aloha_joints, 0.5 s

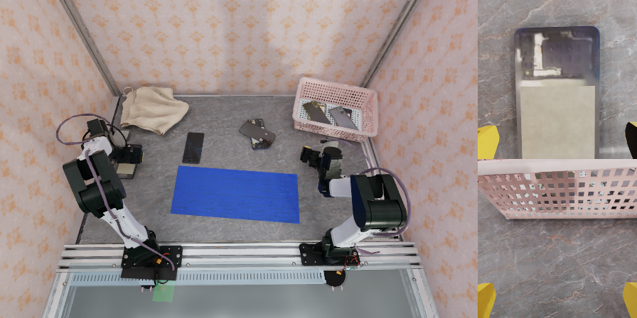R joints 1 90 24 39 7 10, 385 -318 61, 88 -11 -46, -17 -98 -10, 93. L joints 29 104 68 -32 10 27, 374 457 44, 38 1 -92, -5 -100 -3, 90. Camera -166 27 945, 50 -2 -86, -1 -100 2
[0.510, 1.819, 1.185, -0.566, 0.169, 0.475, 0.97, 0.016, 1.570, 0.416, 0.677, 0.128, 0.176, 1.00]

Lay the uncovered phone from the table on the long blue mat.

[0.518, 1.842, 1.179, -0.531, 0.183, 0.497, 0.98, 0.016, 1.570, 0.416, 0.677, 0.128, 0.176, 1.00]
